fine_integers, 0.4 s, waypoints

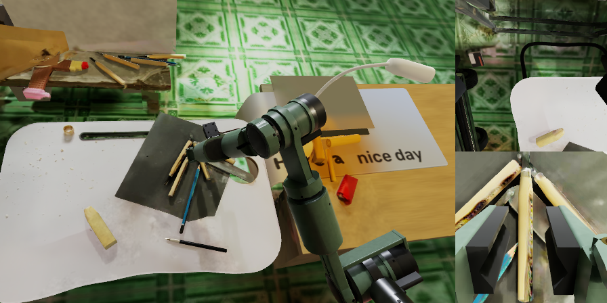R 609 -195 57, 45 11 -89, 23 -97 0, 23. L 406 422 327, 1 -1 -100, 100 -1 1, 75. Camera 251 -90 703, 47 -22 -86, -16 -97 16
60893,-19494,5661,-29797,-3489,-7251,2302,40587,42230,32659,22237,21972,-32,7540

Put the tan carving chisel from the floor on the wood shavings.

61679,-19153,2819,-29711,-3433,-7404,2478,40587,42230,32659,22237,21972,-32,7540
